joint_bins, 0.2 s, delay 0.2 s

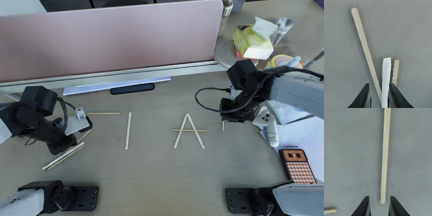R joints 14 93 58 -53 0 25, 268 -245 50, 3 0 -100, -19 -98 -1, 19. L joints 4 71 38 -56 -1 54, 177 324 45, 2 1 -100, -77 -64 -3, 19. Camera 60 -3 554, 44 1 -90, 1 -100 -1

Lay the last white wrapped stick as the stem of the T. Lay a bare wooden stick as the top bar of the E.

128 129 128 127 128 128 51 128 128 128 128 128 129 52
